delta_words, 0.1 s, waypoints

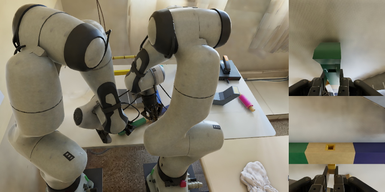R 120 898 632, 29 86 -41, 82 -1 57, 14. L 0 898 605, 59 70 40, -55 0 83, 27. Camera 922, 5 74 67, 100 -7 0

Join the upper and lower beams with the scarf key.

R left 7 away 6 cw 1 close 13 L right 0 tipaway 0 close 27
